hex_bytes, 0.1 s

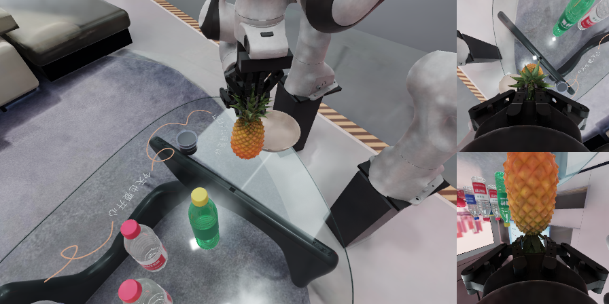R 55 431 465, 15 0 -99, 99 0 15, 47. L 55 391 459, 0 100 0, -99 0 -15, 11. Camera 666, 0 79 61, 100 0 0

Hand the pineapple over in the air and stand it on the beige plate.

8037FF75A8008008005268038087F1800800800FF1
